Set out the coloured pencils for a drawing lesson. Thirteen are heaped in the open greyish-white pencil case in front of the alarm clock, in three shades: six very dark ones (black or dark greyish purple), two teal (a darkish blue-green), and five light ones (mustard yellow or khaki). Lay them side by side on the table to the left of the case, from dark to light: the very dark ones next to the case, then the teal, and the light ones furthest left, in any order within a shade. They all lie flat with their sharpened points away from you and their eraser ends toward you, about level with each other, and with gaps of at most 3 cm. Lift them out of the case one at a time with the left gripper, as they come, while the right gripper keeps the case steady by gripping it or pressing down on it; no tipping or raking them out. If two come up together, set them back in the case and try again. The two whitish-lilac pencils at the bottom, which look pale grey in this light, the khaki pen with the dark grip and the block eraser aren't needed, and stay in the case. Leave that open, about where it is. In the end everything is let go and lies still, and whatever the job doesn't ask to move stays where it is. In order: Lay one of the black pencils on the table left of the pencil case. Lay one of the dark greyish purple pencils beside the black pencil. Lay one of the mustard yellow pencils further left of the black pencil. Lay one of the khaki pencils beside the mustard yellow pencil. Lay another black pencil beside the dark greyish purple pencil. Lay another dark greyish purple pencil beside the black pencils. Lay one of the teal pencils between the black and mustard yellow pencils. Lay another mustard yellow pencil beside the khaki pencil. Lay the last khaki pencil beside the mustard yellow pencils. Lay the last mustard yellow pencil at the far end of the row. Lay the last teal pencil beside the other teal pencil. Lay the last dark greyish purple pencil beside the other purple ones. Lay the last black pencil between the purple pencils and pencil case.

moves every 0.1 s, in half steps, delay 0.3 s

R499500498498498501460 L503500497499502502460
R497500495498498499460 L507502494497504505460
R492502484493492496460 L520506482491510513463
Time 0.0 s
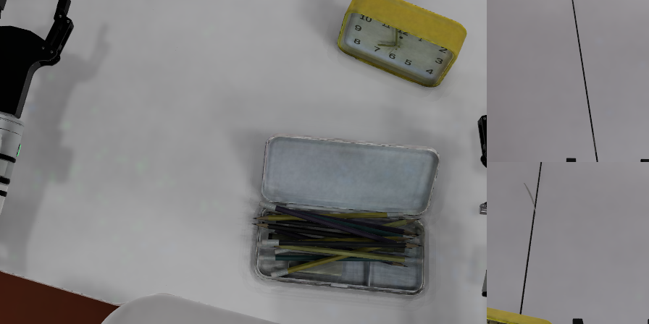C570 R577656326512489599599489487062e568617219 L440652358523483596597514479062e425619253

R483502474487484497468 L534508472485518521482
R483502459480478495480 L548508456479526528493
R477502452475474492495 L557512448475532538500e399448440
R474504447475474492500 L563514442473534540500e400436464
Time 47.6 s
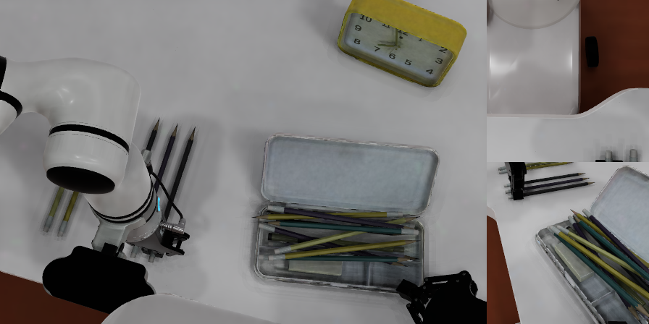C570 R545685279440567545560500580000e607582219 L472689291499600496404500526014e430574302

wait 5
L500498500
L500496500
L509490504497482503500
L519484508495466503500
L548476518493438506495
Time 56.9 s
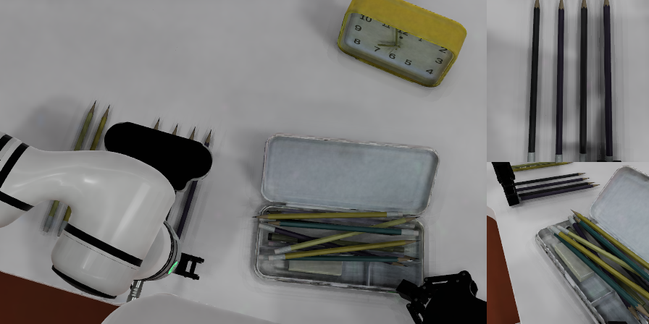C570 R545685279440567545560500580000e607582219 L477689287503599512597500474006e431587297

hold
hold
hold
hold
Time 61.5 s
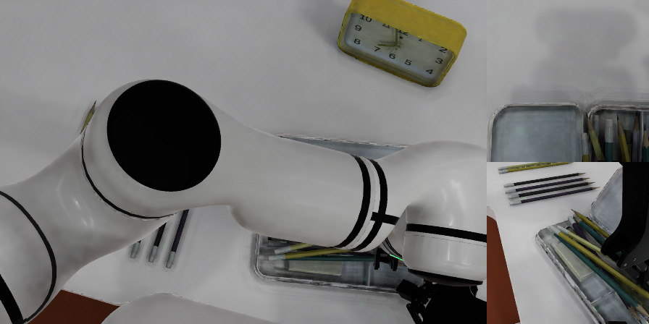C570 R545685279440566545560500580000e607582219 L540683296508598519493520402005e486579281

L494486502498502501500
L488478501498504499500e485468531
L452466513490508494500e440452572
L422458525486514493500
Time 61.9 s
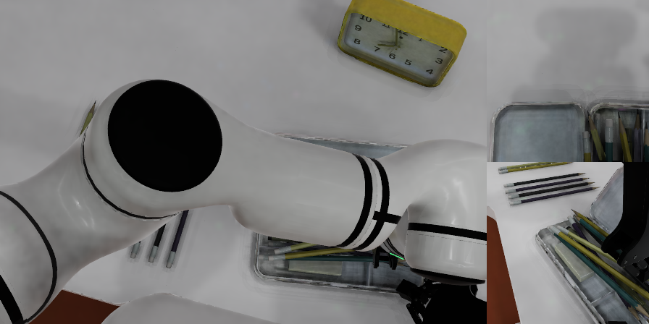C570 R545685279440566545560500580000e607582219 L539682296507598519492519402005e483577284

L384456539483516492500
L367456535481518491500
L372462534481514492500
L394468530483510492500
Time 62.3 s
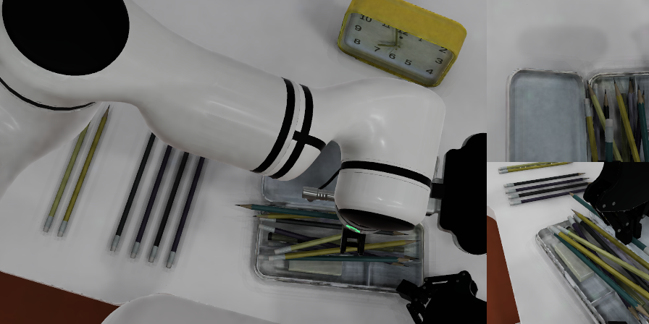C570 R545685279440566545560500580000e607582219 L525675299513599508483511402005e467570296

L441480518488506493500
L468490513493500496500
L493494504
L497498505
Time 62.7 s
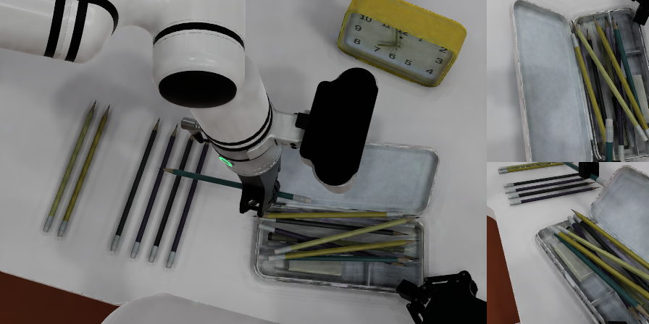C570 R545685279440566545560500580000e607582219 L504669304518598496473501404005e443565304

hold
hold
hold
hold
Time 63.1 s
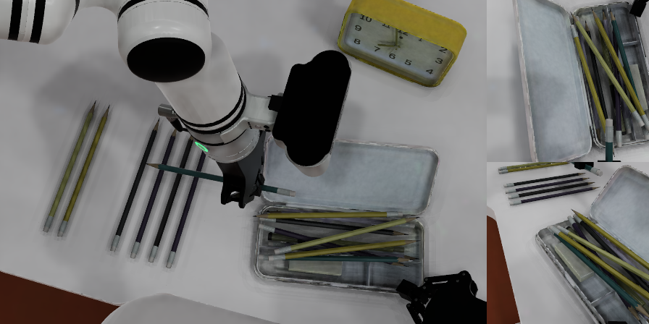C570 R545685279440566545560500580000e607582219 L503668305519598494473499404005e438565304

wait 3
L496500499502508501500
L491500498502514501500
L464502497505540503500
L441504497507564504500
L412516496508576508500
L398524496510582508500
L387536495510582508500
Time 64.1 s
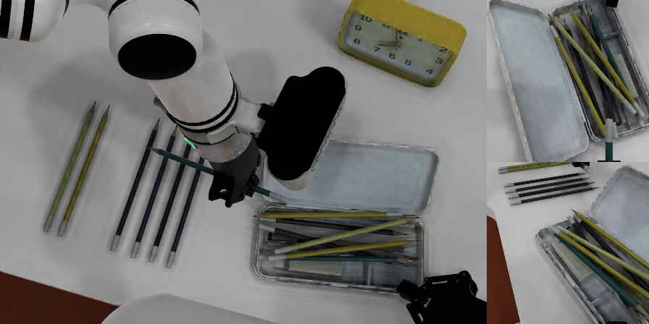C570 R545685279440566545560500580000e607582219 L499668304517598493452502412005e436564304

L389542494510582508500
L393546495510584508500
L395546494510584508500
L414544496508574506500
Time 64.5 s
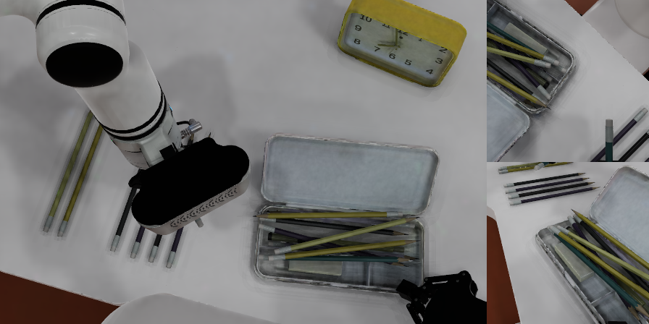C570 R545685279440566545560500580000e607582219 L476675304507600494407504465005e425564302

L434544494506562507500
L466536497505536503500
L484532496502514501500
L499520498
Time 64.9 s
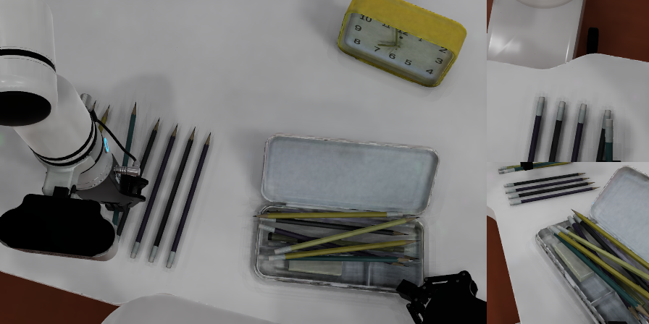C570 R545685279440566545560500580000e607582219 L459684303500600498402501521005e418566300

L498510499
L498506499
L498506499
L499502498498502501514
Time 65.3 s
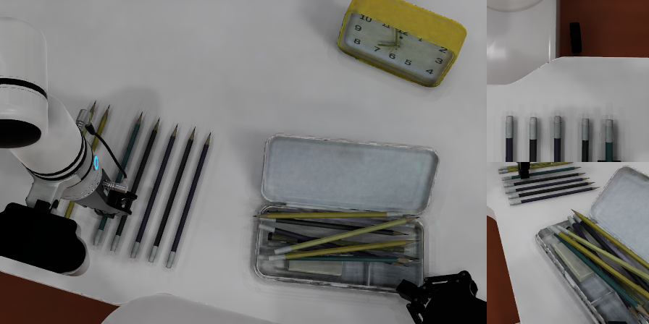C570 R545685279440566545560500580000e607582219 L457689303500600500404500526005e417568299

L500498500498502501508
L501498502500500500505
hold
hold
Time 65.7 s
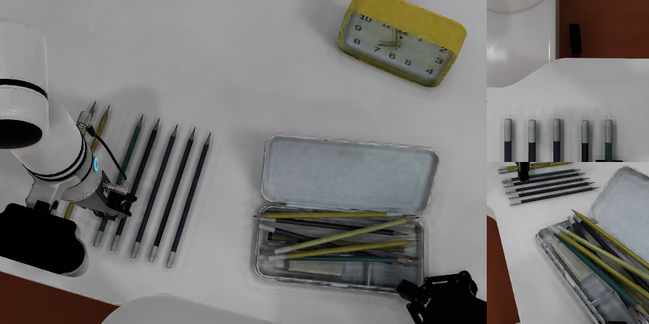C570 R545685279440566545560500580000e607582219 L457689303500600498404500527014e417569299

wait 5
L500498500
hold
L512492499501484502500
L525486500501470502500
L565480495502446499500
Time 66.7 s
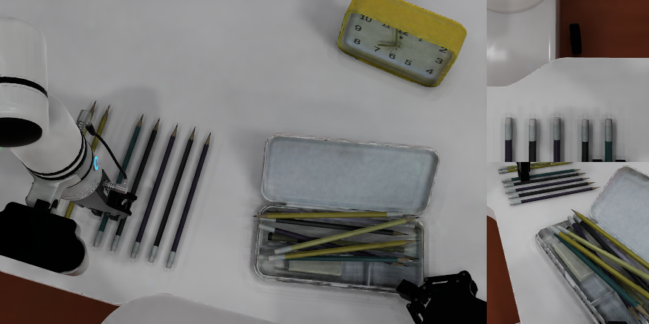C570 R545685279440566545560500580000e607582219 L457689303500600499404500527014e418569300

L591476493502422499500
L624474490502416499500
L632476492501414502500
L640480490502412499500
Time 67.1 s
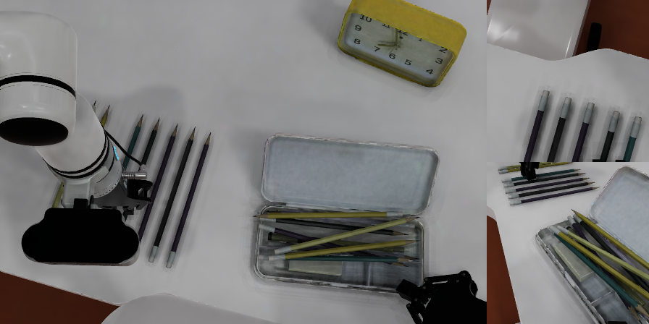C570 R545685279440566545560500580000e607582219 L468685303499600500401499484014e426570301

L636484491502412499500
L634490490501410502500
L632496490501410502500
L611500489501416502500
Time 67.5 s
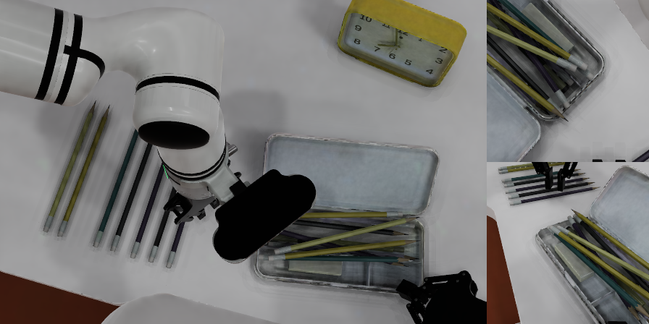C570 R544685279440566545560500580000e607582219 L491681302499600501428499431014e444573302

L591502491501422502500
L552502495501450502500
L527502493501476502500
L507502496501490502500
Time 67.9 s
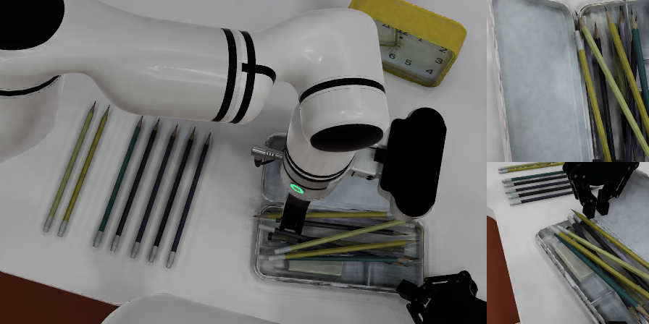C570 R544685279440566545560500580000e607582219 L518680301498600500492500400014e468577295

L503502497
hold
hold
hold
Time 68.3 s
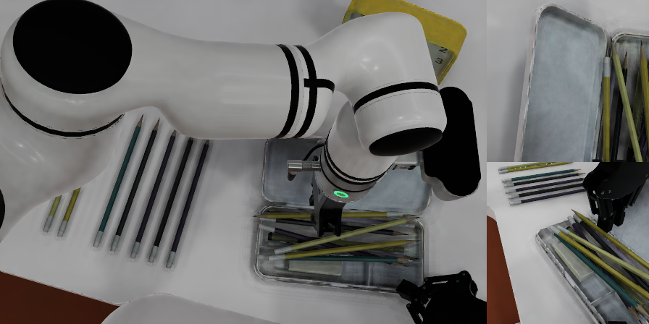C570 R544685279440566545560500580000e607582219 L521680301497600500502500400014e475578291

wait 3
L498514499
L498528499
L498530499
L498524501
L498512501
L498504501
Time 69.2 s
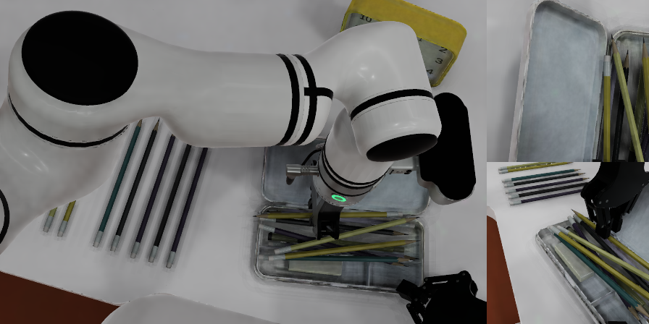C570 R544685279440566545560500580000e607582219 L521684300497600500502500400014e476579290

L501502502500500500495
L501500502500500500495
L500500500500500500495
L500500500500500500495
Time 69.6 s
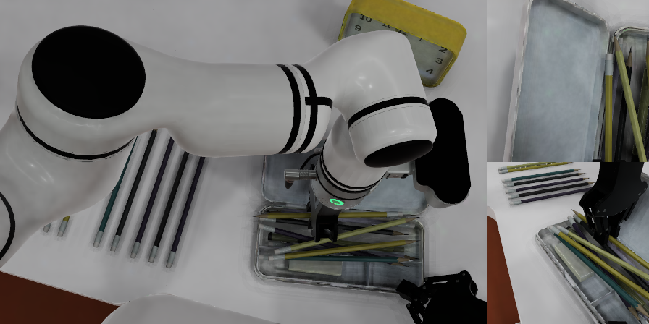C570 R544685279440566545560500580000e607582219 L521685300497600500502500400012e476581289

L500500500500500500495
L500500500500500500495
L500500500500500500495
L500500500500500500495
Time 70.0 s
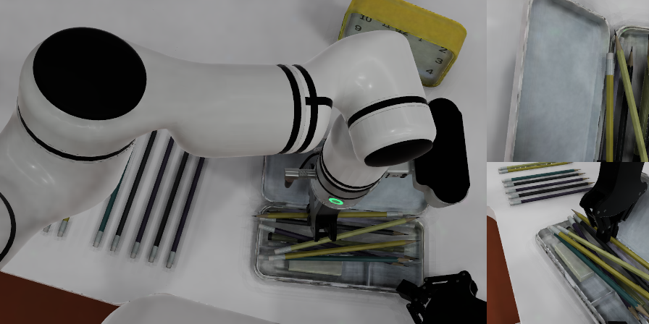C570 R544685279440566545560500580000e607582219 L521685300497600500502500400006e476581289

L500496500500500500507
L500492500
L494476502499502498500
L489462505498506494500
L460448513498518486500
L435438519498528478500e362448573
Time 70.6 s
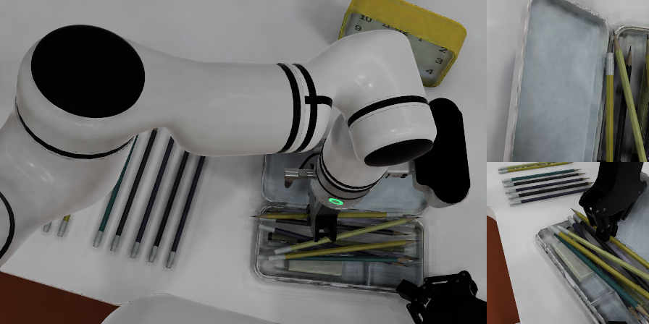C570 R544685279440566545560500580000e607582219 L521683300497600500502500400006e472579292

L420442525498532476500e344452558
L419452523498532476500
L444470515497518482500
L469484508499508490500
